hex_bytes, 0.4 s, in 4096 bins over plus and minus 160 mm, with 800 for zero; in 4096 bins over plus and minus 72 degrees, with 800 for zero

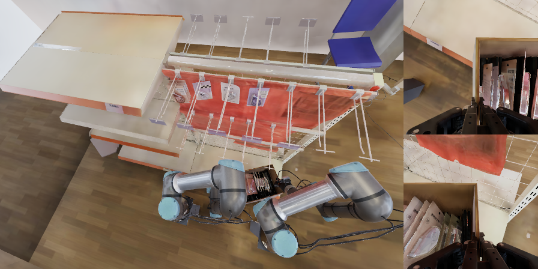R 427 1438 221, -12 84 53, 98 1 20, 6. L 41 1437 151, 0 100 3, 97 -1 23, 6. Camera 1763, -11 91 41, 99 12 0

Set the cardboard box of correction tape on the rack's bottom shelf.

7EA88B8477CA80A83CFF68FF8988597FF7FF854FFF
